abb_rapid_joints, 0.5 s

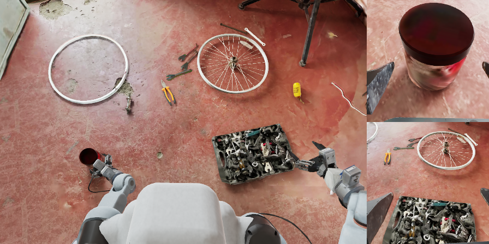R joints -133 51 110 121 51 -33 -52, 304 -461 533, 76 29 -58, 37 -93 3, 101. L joints 86 -64 -15 -90 -51 -17 -60, 306 479 97, 45 71 -54, 85 -53 1, 100. Camera 66 -6 1440, 34 0 -94, 2 -100 1
T_ROB_R: MoveAbsJ [-132.9,50.8,110.3,121.4,51.2,-33.5,-51.6], vmax, fine, tool0;
T_ROB_R: g_MoveTo 101.4;
T_ROB_L: MoveAbsJ [85.7,-64.4,-15.1,-90.0,-51.2,-16.6,-60.1], vmax, fine, tool0;
T_ROB_L: g_MoveTo 100.3;

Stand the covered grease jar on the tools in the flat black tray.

T_ROB_L: MoveAbsJ [84.1,-64.1,-15.6,-86.6,-52.5,-16.9,-57.6], vmax, fine, tool0;
T_ROB_L: g_MoveTo 101.4;
